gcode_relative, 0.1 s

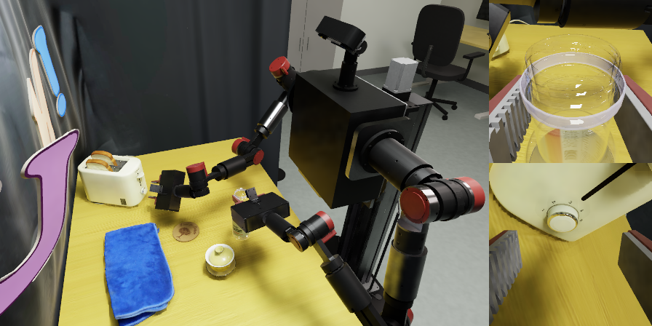R 603 -287 84, 51 -75 -42, -34 -63 70, 50. L 339 -13 203, 17 -95 -27, -98 -18 0, 40. Base. Head 0 57. Camera 562 709 847, -25 -79 -56, -95 30 0

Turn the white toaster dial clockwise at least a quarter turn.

T1 G91 G1 X4.5 Y-7.4 Z-7.1 A0.0 B0.0 C0.0 S44.4
T2 G91 G1 X0.0 Y0.0 Z0.0 A-0.1 B0.1 C0.0 S36.0
